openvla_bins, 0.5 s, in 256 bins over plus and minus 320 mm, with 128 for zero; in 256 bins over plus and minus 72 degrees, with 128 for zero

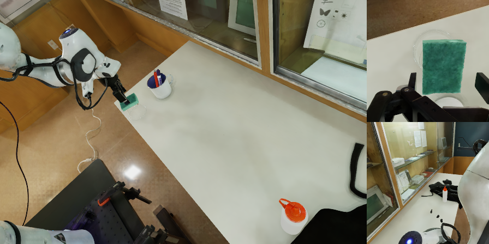R -258 -111 958, 33 52 79, -37 -70 61, 80. Camera 714, -33 -54 -78

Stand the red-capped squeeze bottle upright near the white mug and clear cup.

165 147 92 101 119 104 255
